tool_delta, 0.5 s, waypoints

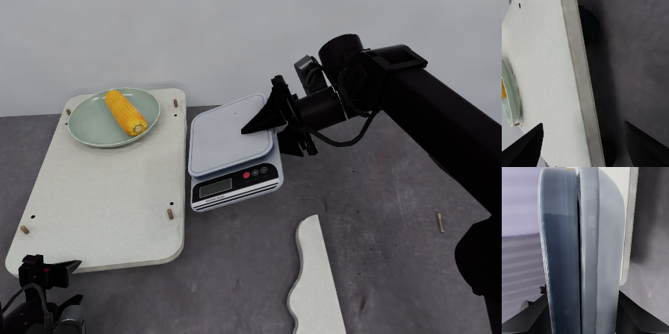R 4 386 405, -90 43 -7, 43 90 3, 38. L -270 510 217, 12 55 82, -9 83 -55, 60. Camera 605, 0 75 66, 100 0 0

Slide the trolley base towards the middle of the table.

R499506504499500503462 L500499498501500499501
